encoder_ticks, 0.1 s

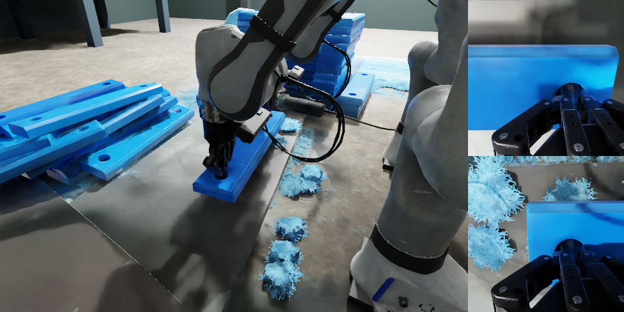R joints 31 5 -12 -138 1 143 11, 471 -109 100, 0 -1 -100, -15 99 -1, 8. L joints 12 -7 -11 -154 -3 147 -3, 409 282 96, 0 0 -100, -15 99 0, 8. Camera 94 724 501, 45 -72 -54, -85 -53 0
2401,2110,1913,479,2060,3675,2172,8,2188,1966,1923,292,2009,3722,2012,8

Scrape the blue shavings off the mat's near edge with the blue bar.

2348,2171,1890,556,2091,3654,2080,22,2162,2060,1886,405,2050,3700,1918,22
